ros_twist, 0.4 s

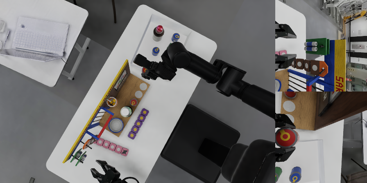R 581 -205 144, 38 -2 -93, 3 -100 4, 44. L 563 341 225, 89 -3 -45, -3 -100 1, 40. Camera 523 4 1151, 4 -8 -100, -88 -48 0

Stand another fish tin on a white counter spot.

right_twist: {linear: {x: -0.027, y: 0.107, z: -0.130}, angular: {x: 0.01, y: -0.02, z: -1.00}}
right_gripper: {position: 0.024}
left_twist: {linear: {x: 0.000, y: 0.000, z: 0.000}, angular: {x: 0.00, y: 0.00, z: 0.00}}
left_gripper: {position: 0.041}
